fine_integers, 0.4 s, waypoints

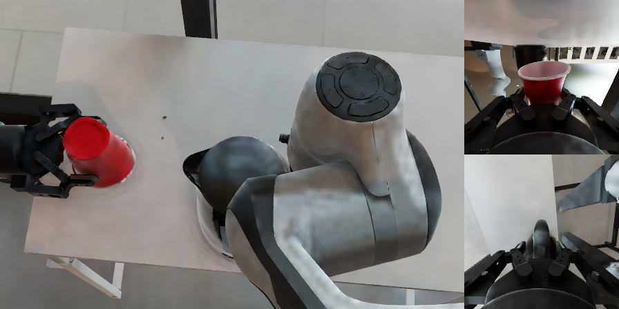R 363 -87 205, 0 0 -100, -99 15 0, 70. L 427 222 103, 1 -99 16, 100 1 0, 77. Camera 133 -3 1019, 32 3 -95, 8 -100 0
36336,-8719,20515,-20503,23740,-19,7008,42677,22212,10281,10843,10876,-12728,7709

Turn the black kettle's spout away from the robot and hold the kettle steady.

36336,-8719,20515,-20503,23740,-19,7000,42283,22449,10395,10961,10850,-12861,7700
